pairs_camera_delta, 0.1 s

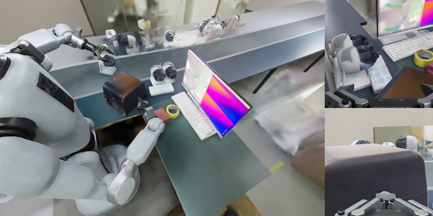R -175 -76 928, -46 -63 63, 89 -34 31, 0. L -355 -355 891, 84 34 41, -3 80 -60, 102. Camera 833, 0 -60 -80

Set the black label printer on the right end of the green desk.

R: position x=+0 y=+0 z=+0 rotation rx=+0.0 ry=+0.0 rz=-0.1 | L: position x=-15 y=+14 z=+49 rotation rx=-2.2 ry=+4.5 rz=+3.6
